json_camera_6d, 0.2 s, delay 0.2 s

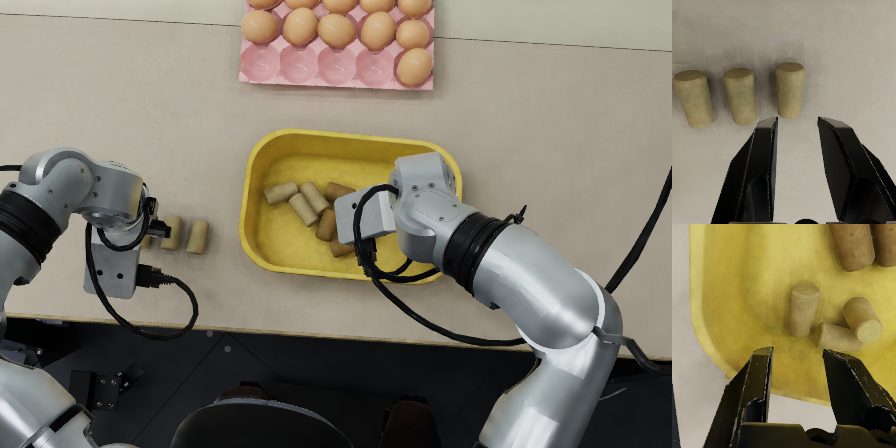R 102 8 861, 14 28 95, -12 -95 29, 30. L -225 -1 876, -12 15 98, -98 -17 -9, 23. Camera 904, 0 -25 -97
{"right": {"position": [0.102, 0.008, 0.861], "rotation": [-0.983, 0.152, 0.099, -0.118, -0.949, 0.292], "gripper": 0.030}, "left": {"position": [-0.225, -0.001, 0.876], "rotation": [-0.153, 0.973, -0.170, -0.981, -0.170, -0.092], "gripper": 0.023}}

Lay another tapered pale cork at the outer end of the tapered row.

{"right": {"position": [0.101, 0.005, 0.860], "rotation": [-0.984, 0.148, 0.098, -0.116, -0.954, 0.276], "gripper": 0.030}, "left": {"position": [-0.225, -0.004, 0.854], "rotation": [-0.143, 0.974, -0.175, -0.984, -0.159, -0.083], "gripper": 0.029}}
